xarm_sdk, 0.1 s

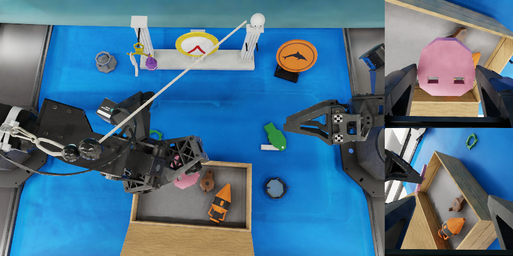R 18 -184 207, 6 91 -41, 44 -39 -80, 69. L -67 24 150, 6 -38 -92, 36 -86 37, 55. Camera -137 -2 687, 28 1 -96, 2 -100 -1
right.set_servo_cartesian([17.8, -184.2, 207.2, -117.2, -25.3, 8.6])
right.set_gripper_position(846)
left.set_servo_cartesian([-67.1, 23.7, 149.9, 158.2, 4.8, 20.8])
left.set_gripper_position(672)

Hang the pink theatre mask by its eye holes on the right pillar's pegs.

right.set_servo_cartesian([22.4, -168.4, 210.4, -118.2, -42.9, 15.5])
right.set_gripper_position(848)
left.set_servo_cartesian([-32.2, 22.9, 167.5, 141.6, 14.1, 19.0])
left.set_gripper_position(174)
